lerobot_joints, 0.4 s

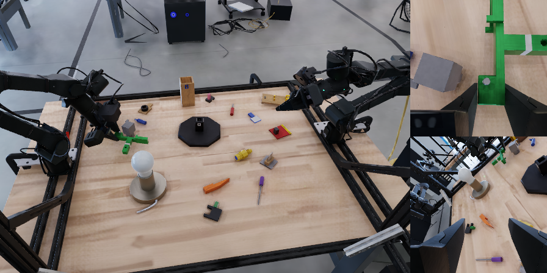R joints 11 19 21 -22 4 46, -31 -228 208, -9 94 -32, 74 -15 -65, 45. L joints 49 59 25 -38 23 62, 99 289 50, -4 -47 -88, -95 28 -10, 24. Camera -659 95 726, 72 -11 -69, -15 -99 0
{"right_j1.pos": 10.9, "right_j2.pos": 18.8, "right_j3.pos": 21.5, "right_j4.pos": -21.7, "right_j5.pos": 4.3, "right_j6.pos": 46.0, "right_grip.pos": 56, "left_j1.pos": 48.6, "left_j2.pos": 58.8, "left_j3.pos": 25.0, "left_j4.pos": -38.1, "left_j5.pos": 22.6, "left_j6.pos": 62.3, "left_grip.pos": 30}

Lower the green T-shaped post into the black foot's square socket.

{"right_j1.pos": 10.9, "right_j2.pos": 18.9, "right_j3.pos": 21.5, "right_j4.pos": -21.7, "right_j5.pos": 4.3, "right_j6.pos": 46.0, "right_grip.pos": 55, "left_j1.pos": 29.8, "left_j2.pos": 52.5, "left_j3.pos": 34.0, "left_j4.pos": -41.5, "left_j5.pos": 11.9, "left_j6.pos": 39.9, "left_grip.pos": 0}
